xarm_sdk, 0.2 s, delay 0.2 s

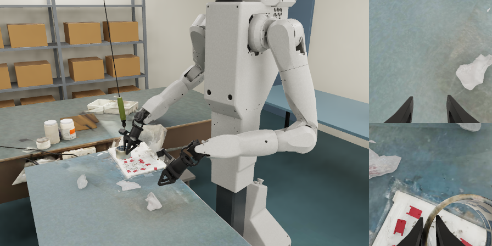R 305 -505 114, 63 6 -78, 10 -100 0, 13. L 466 -24 192, 43 -55 -72, -86 -49 -14, 35. Base. Head -55 55. Camera 1241 875 882, -67 -66 -34, -70 71 0
right.set_servo_cartesian([304.7, -504.5, 113.9, 179.8, -39.2, 5.9])
right.set_gripper_position(127)
left.set_servo_cartesian([466.0, -24.3, 191.6, -169.0, -42.8, -67.8])
left.set_gripper_position(332)
base.move(0.0, 0.0, 0.0)
head.move(-55.0, 55.4)

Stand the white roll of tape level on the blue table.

right.set_servo_cartesian([299.8, -474.0, 112.2, 180.2, -39.2, 13.4])
right.set_gripper_position(0)
left.set_servo_cartesian([447.6, -67.3, 184.9, -170.9, -42.2, -73.9])
left.set_gripper_position(333)
